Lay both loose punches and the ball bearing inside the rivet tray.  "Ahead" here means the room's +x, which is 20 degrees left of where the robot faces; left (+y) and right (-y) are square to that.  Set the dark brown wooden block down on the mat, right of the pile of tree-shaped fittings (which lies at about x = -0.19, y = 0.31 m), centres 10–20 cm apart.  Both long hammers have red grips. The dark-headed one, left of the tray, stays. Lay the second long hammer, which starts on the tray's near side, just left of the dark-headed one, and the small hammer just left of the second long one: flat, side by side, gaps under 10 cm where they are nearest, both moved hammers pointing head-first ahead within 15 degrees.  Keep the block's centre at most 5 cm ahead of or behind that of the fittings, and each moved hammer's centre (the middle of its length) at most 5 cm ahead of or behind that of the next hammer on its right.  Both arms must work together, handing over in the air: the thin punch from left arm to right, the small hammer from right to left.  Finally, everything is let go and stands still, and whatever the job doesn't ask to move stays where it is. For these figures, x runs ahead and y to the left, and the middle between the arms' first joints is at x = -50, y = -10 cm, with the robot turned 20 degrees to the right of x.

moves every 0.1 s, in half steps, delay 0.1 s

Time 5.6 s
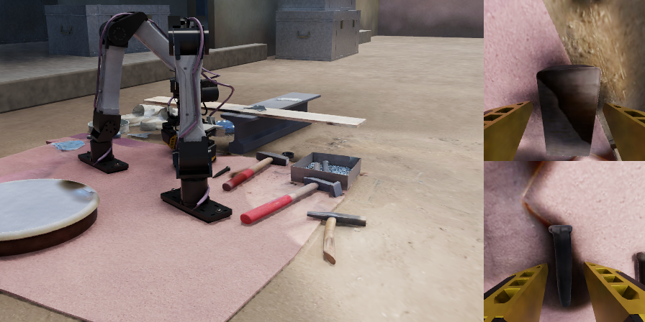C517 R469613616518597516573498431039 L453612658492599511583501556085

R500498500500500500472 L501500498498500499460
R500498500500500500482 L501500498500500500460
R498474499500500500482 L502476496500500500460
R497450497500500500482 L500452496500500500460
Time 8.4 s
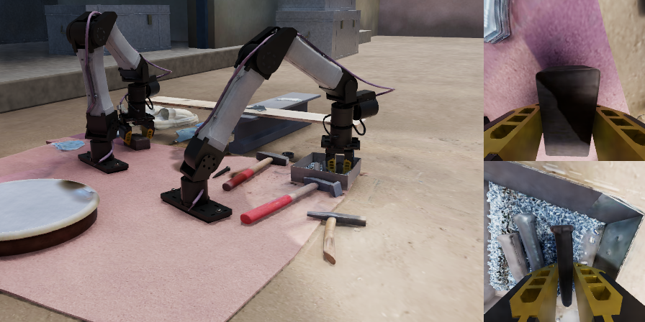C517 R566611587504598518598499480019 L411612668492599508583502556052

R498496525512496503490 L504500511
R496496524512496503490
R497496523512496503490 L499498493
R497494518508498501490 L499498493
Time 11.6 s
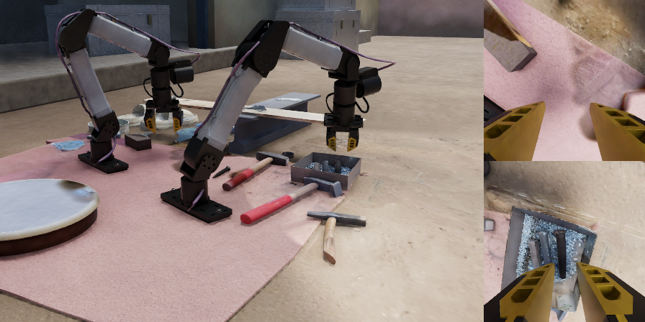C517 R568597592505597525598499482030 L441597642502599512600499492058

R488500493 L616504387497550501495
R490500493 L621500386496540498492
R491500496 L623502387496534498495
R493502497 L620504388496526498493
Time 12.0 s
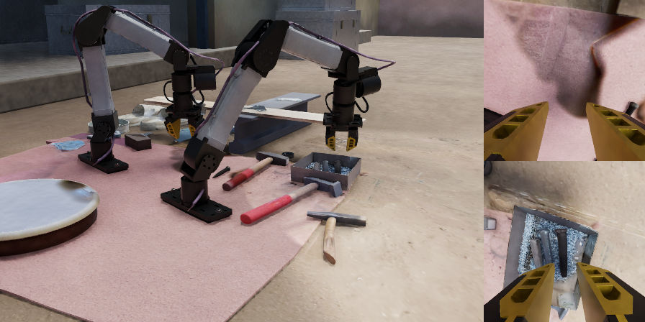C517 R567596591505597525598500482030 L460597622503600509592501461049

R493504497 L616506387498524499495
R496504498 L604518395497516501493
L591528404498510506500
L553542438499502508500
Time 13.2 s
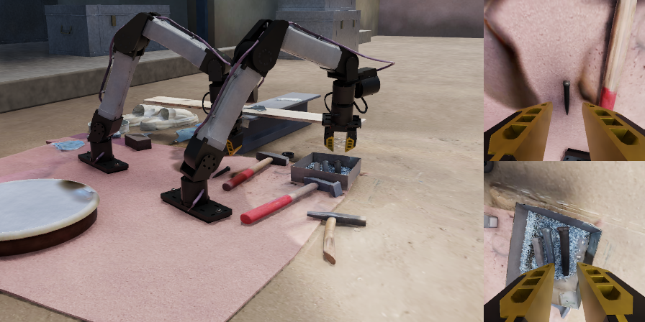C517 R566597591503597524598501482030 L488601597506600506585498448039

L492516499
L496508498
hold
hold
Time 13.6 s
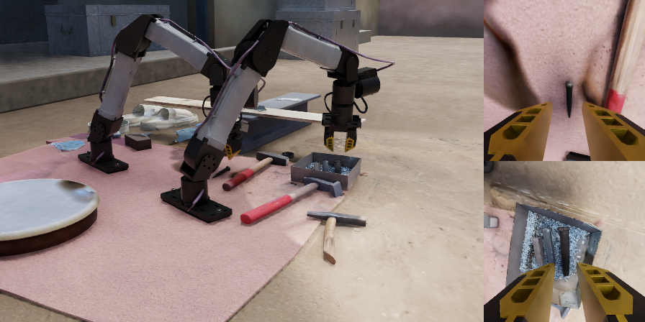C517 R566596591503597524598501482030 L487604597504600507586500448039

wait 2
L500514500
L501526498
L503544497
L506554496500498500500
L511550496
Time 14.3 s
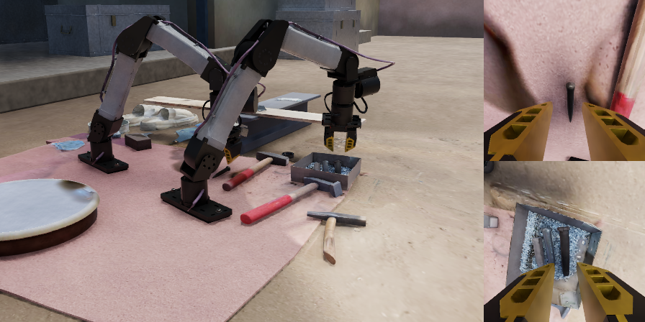C517 R566596591503597525598501482030 L486608597502600507585502448039

L512540497
L512522497499498493500
L511508496499498493500
L508502497
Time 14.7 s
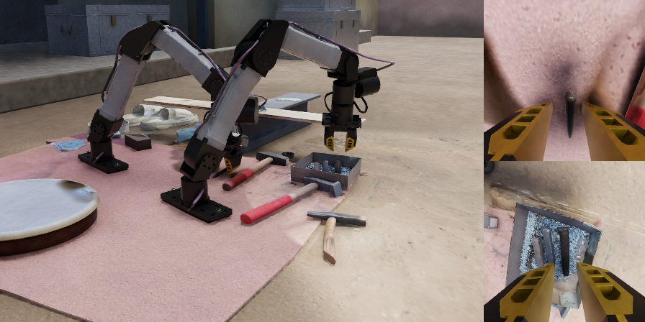C517 R566596591504597525598501482030 L487614597502600507586502449039

L508502497
L508502497
L508502497
L507502499
L505502498
L505502498499500497462
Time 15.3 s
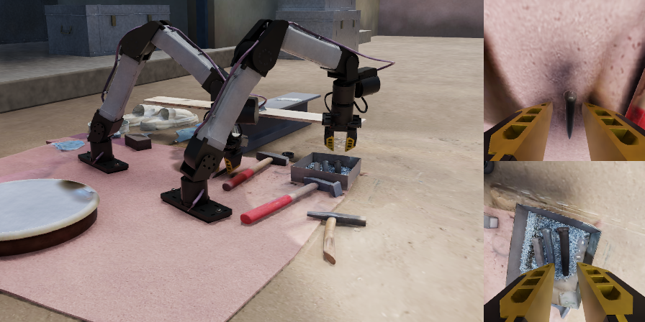C517 R566596591504597525598501482030 L487614597502600507586502449039

L505502498499500497462
L496502505502500501485
L497502503502500501490
R478496506506510502500 L497480503502500501490
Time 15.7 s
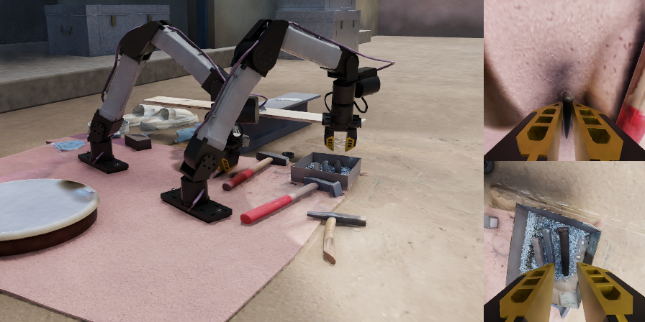C517 R566596591504597525598501482030 L488614596504600506586500449012

R454490511513518506500 L497458503502500501490
R414478517525532513500 L496422514488500497490
R387462530536542518500 L499388523475500493490
R367450545544550523500 L509370541450504474490
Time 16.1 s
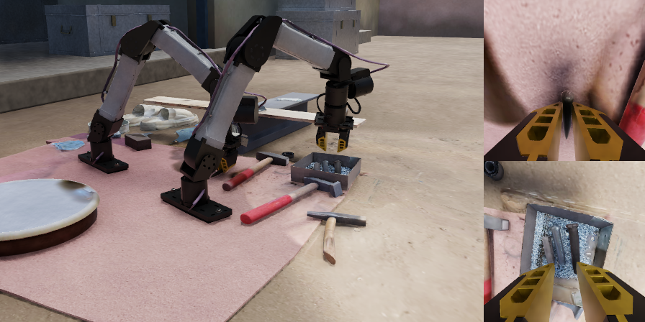C517 R558596590502596530596506473030 L486612596502600505586501449012

R360448553550554530500 L518370560432506460490
R357452554552552542500 L515386567428514445490
R355454553550548550500 L515404556430522435490
R353454552547542557506 L523408543439532419490
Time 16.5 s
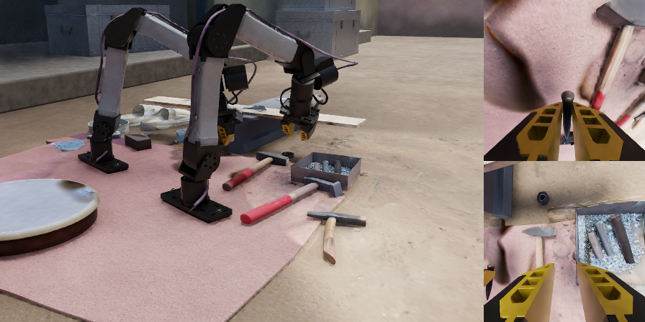C517 R535587596499587550585527455030 L486597610518596477587473458012

R349454553544536565506 L534400538449536406490
R348454550537528570505 L541394535462536401490
R349454548533520575500 L542392533474536399490
R364458542526512572500 L539402521483532412490
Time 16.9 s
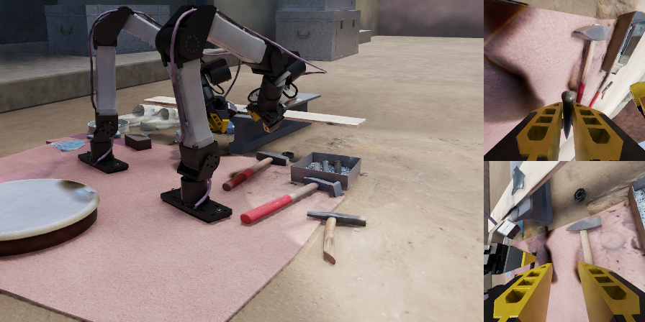C517 R510579603485572568566558452036 L486590619544576453569438464012

R378464535518506569500 L531412513491528424490
R405472529512502558500 L527426503496522444490
R422478523508500547500 L522434499501516457490
R452488514504500532500 L518442499501512468490
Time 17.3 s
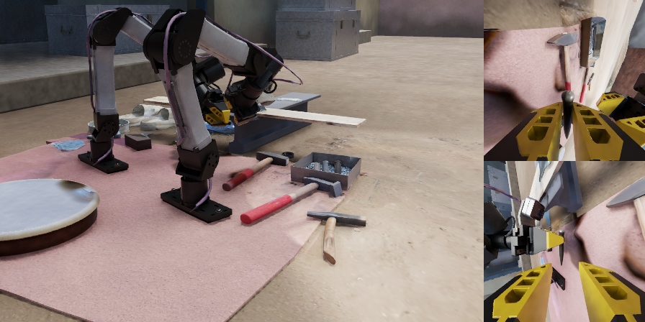C517 R492573608466558574543579457037 L488585622557561444549421463012

R475496509503500519500 L513450501503508473490
R489502504501502509500 L511452500501508477490
R493506501 L510454502501506477490
R493508501 L510460502502506481490
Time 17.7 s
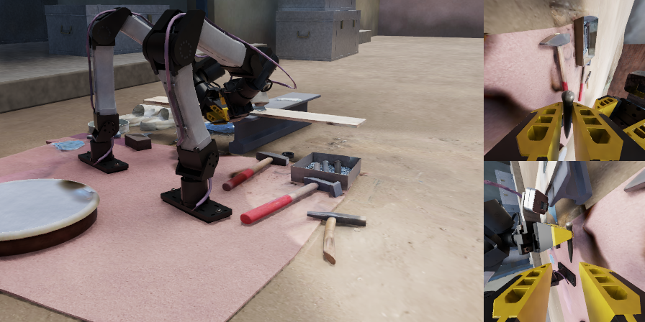C517 R488571609461554575535584458037 L489582621559557443543418462012

R493508501 L509470504502504486490
R494506499 L507484503501502492490
R498504499 L507490503
L506492502
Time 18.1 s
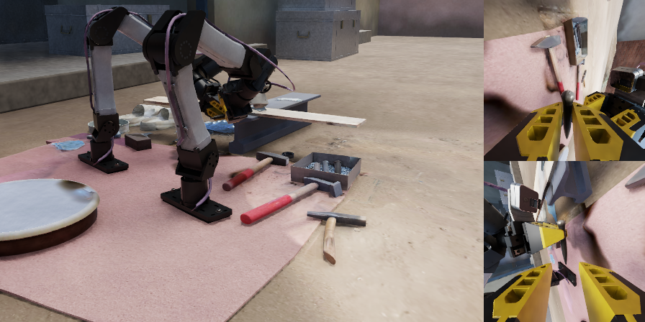C517 R487572609461554575534584458037 L490579621561553441537415461012

L505494504
L503496503
hold
hold
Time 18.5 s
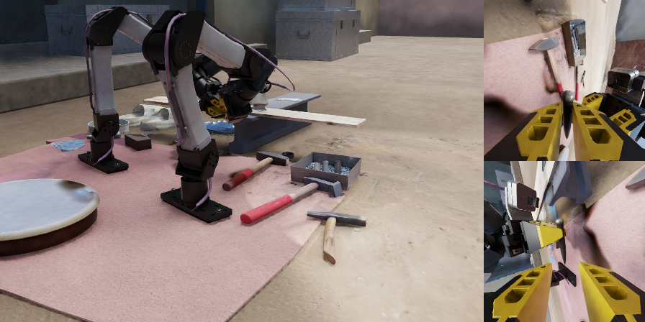C517 R487572609461553575534584458037 L490578622562553442535415461012

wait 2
R493508512501498498500
R483516523502496496500
R476526540504496495500
R479534550502498494500
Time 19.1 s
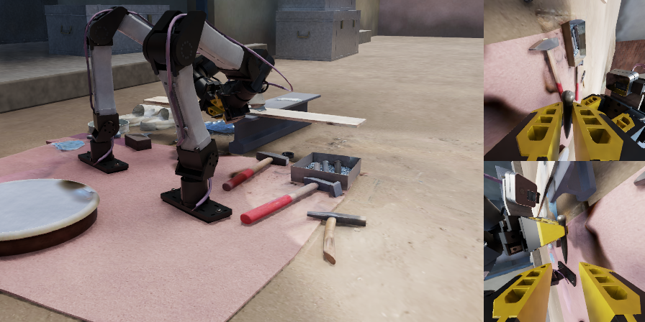C517 R484573611458552574536585461037 L490578622562553442535415461012

R490534548502504494500
R500526546503506493500
R510514533503508493500
R514506523502508494500
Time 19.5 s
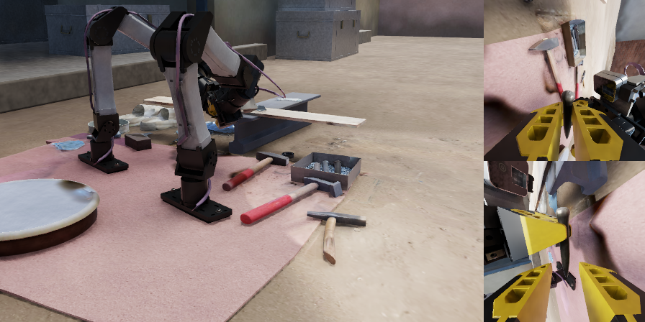C517 R479577616456552574538585463037 L490578622562553442535415461012

R516506513500508496500
R513508510499508497500
R512512507497506497463
R510512507496506498463
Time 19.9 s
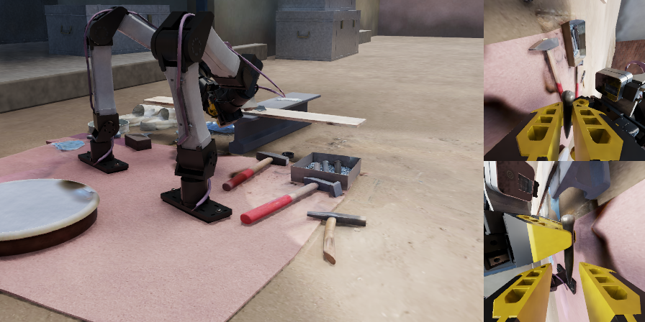C517 R480577618458551575539585464026 L490578622562553442535415461012

R508510506496504498485
R505504504498502499491
R506504502498502499491 L500502496
R506504502498502499491 L500502496
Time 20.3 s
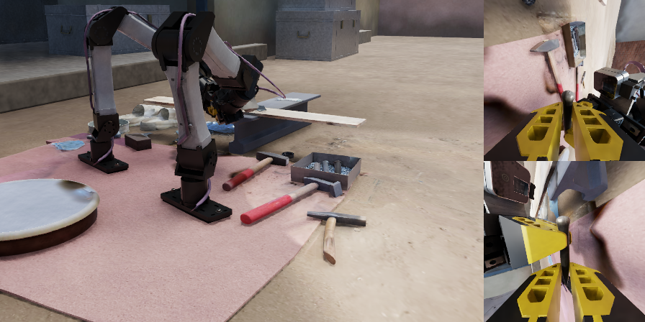C517 R481578618459551575539585464011 L490578623562553443535415460012

R504502502 L500502496
hold
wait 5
L499500497499500502528
L499500497499500502528
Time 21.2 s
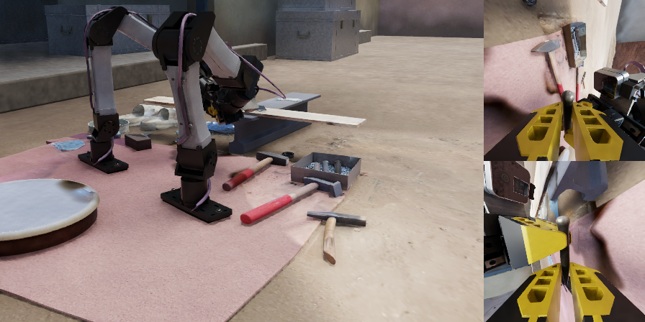C517 R481578619459552575539585463011 L490578623563553443536415461014

L499500497500502500521
R495488502
R493484501508496501491 L487490510
R493484501508496501491 L475482522
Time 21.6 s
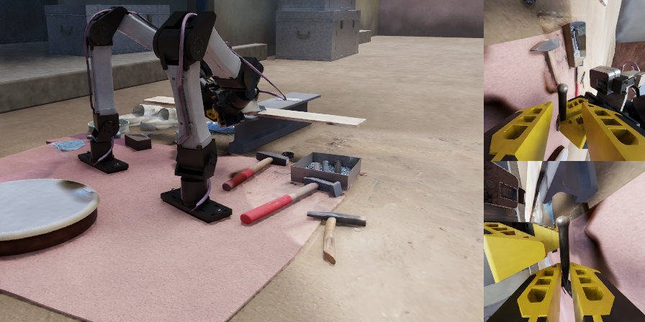C517 R482581618462555574538583458011 L490578622562553442536415461038

R504472485507496499491 L473476538519508497500
R517462466508496497491 L475472552534516493500
R566476448500498474491 L502496540556530491491
R609496438493502451491 L522530525572538494491
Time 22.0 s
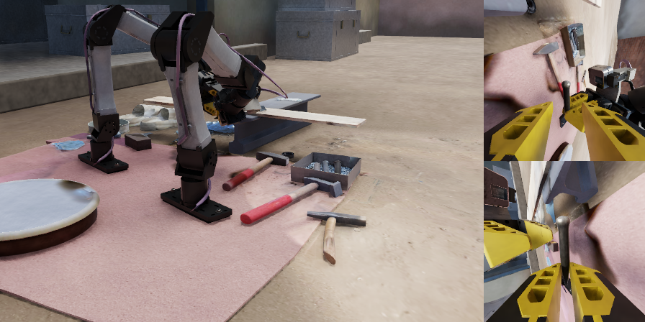C517 R485578616463554575539583459011 L488572627562555444531417453036

R638528437478496434491 L539564515581544498489
R647556437465488424491 L546582509585546500494
R651576439453476423491 L551578518589546497491
R654582436444466423491 L554570526592546494494
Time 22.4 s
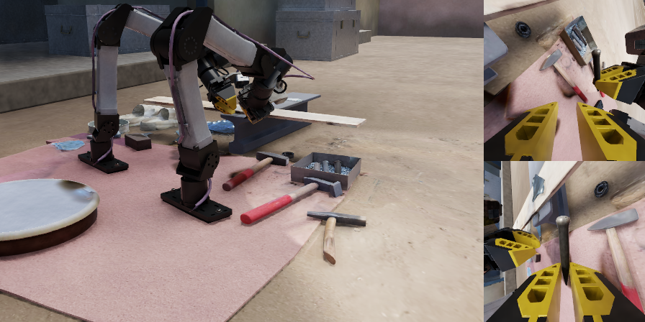C517 R508578609484567572560565453011 L495577626553570453512439422023

R656578432439452430491 L561564531593548492491
R658574431434444437491 L566564533593550492494
R653572429430432446491 L567566536594550495493
R645574425425426457491 L568564538594548495500
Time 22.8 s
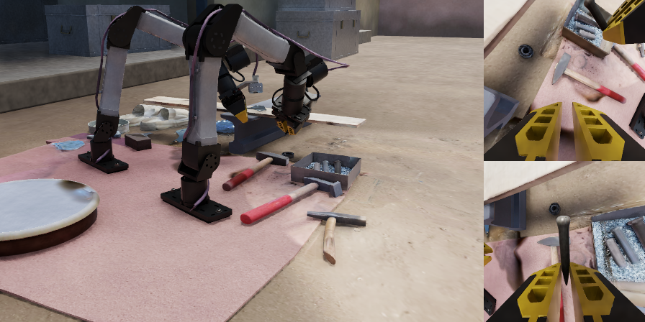C517 R536588603500586551584527454011 L504585625547583471486474404011

R604584430436434472491 L567562542596548495500
R567594435447444486491 L569560547597548498500
R518592447461462499491 L570560554598546501500
R499580462475476502491 L571558559597544503500
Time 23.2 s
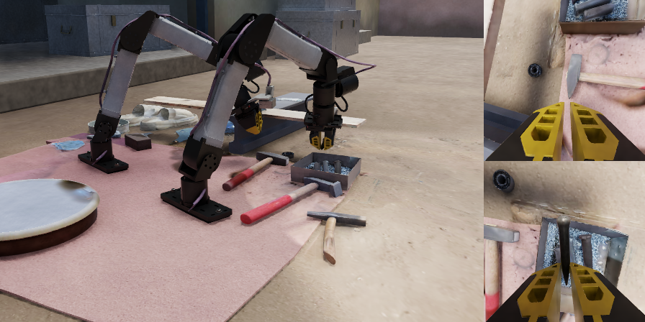C517 R556599596506596527597501475011 L514594626545589495460515409007

R491550475486486503491 L563554562593538505494
R491532481490492502491 L558548562588534507493
R488526482491494505491 L547536557571524507500
R486526481491496507491 L537526551559518506500
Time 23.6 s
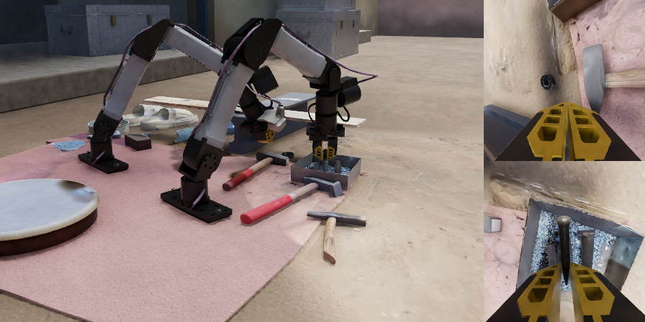C517 R557604594506597523598499482011 L522602631544588520441545433000

R484526482490498509491 L522516540540508504500
R482526481490498509491 L514510532527502503500
R482524481492500509491 L509508524519500502500
R485520485492500508491 L507512518514498502500
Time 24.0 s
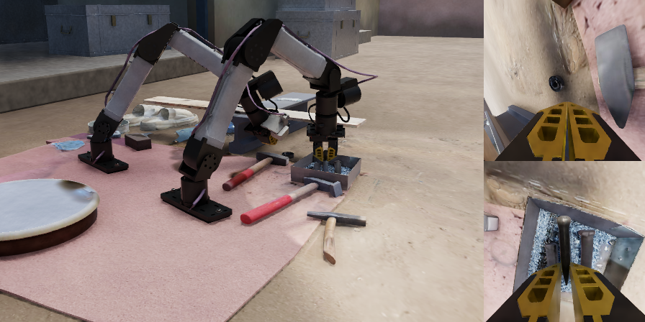C517 R557605594505597522599498483010 L525603634545584530436554445000

R489512491496500505491 L505516518512498503500
R495504496 L504516515510496502500
L503514512508498501500
L501508509
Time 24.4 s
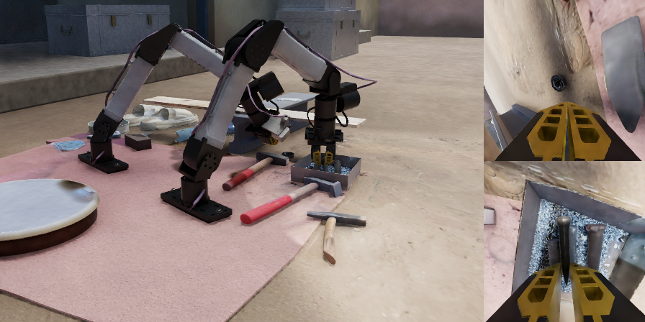C517 R556607592503598519599500483010 L526604636544583533436556447000

L500502504
hold
hold
L496504498
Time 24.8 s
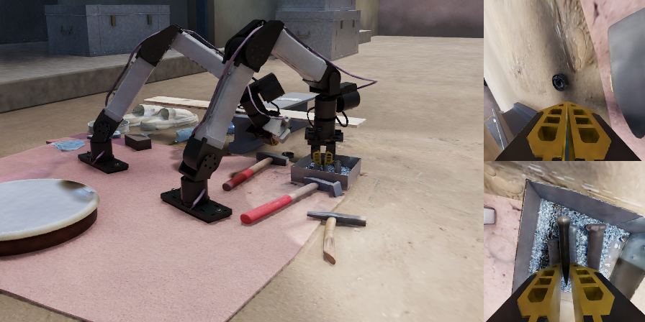C517 R555607592503598519599500483010 L526604637545582536437557448000

L496504498
L496504498
L496504498
L496504498
L496504498
L496504498
L496504498
L496504498
L496504498
L496504498
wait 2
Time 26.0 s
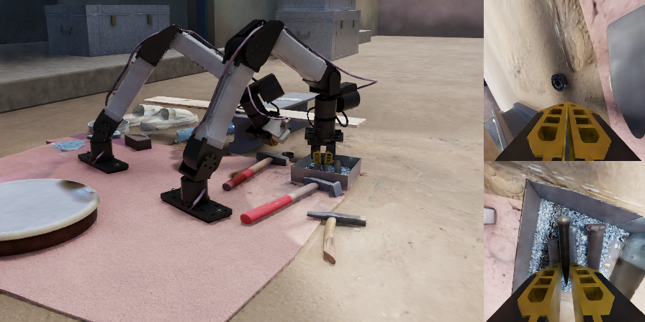C517 R555607592503598519599500483010 L526605637544582536436557448000

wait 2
R499498502500500500514
R500498500500500500513
R500476500500500500510 L506518501
R500454500 L513536501
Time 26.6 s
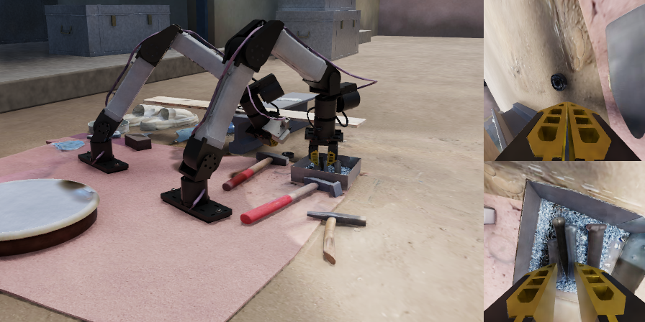C517 R555607592503598519599501483023 L526605637544582535436557448000

R493430465503512499505 L522544505
R490410428503524497505 L529544513
R477416381503540497510 L538522518
R469432354503552497507 L549496528499498493500
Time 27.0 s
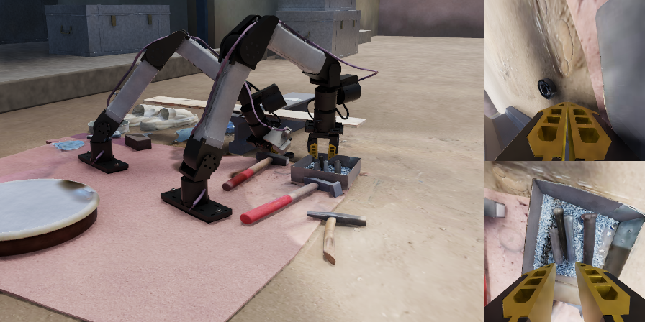C517 R555599586504598519597500478029 L527613637542584535434555448000

R461456344504560500510 L551488528499500493500
R461466348504564502507 L545488537
R466468351504568500511 L535492541
R469464354505570498507 L529498539
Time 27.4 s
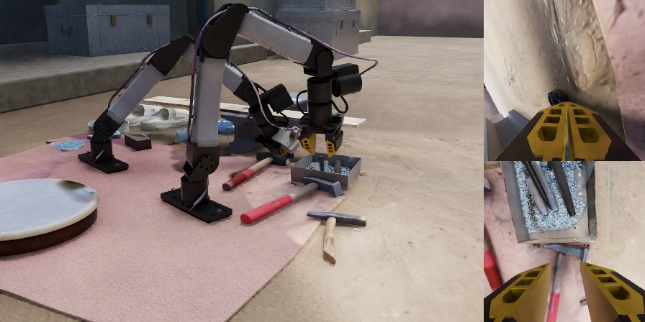C517 R549591560511598518585500448042 L534613639545583534436556448000

R468468367503568497509 L520506528
R469472380503564499505 L517510522
R474480413502550501505 L509510519
R479488437502540501500 L505508518
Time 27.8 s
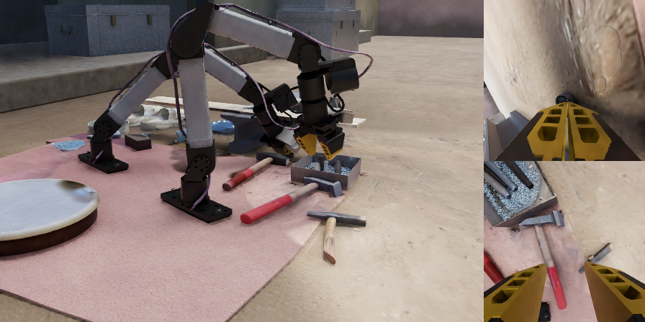C517 R546585536520597514561499421052 L537613641545582535436557448000

R486494468501524503500 L504508517
R488498486501514503500 L504508517
R493498497500506500500 L504508517
R496498498 L504508517
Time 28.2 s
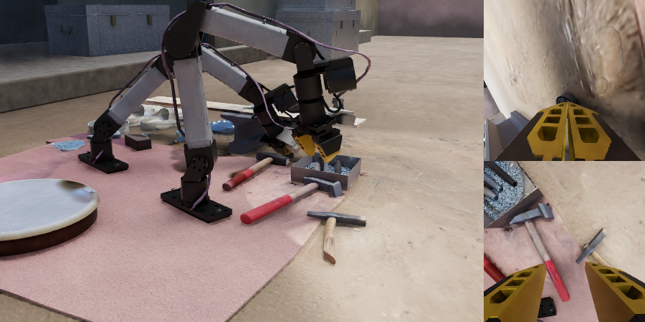C517 R544584531521597513551500414054 L537613641545582535436557448000

L500508515
L497508512
L496508509
L496508509
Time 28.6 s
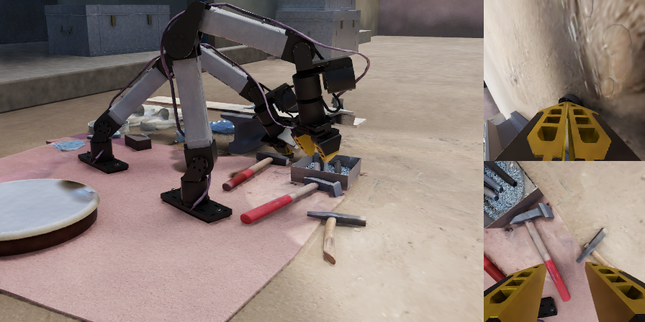C517 R543584531521597513550500414054 L538613642546582535436557448000

L495508507
L494508504
L495508502
L495508502
L490512502
L487516501500502504500
L478516495498516506500
L471516487495530507500
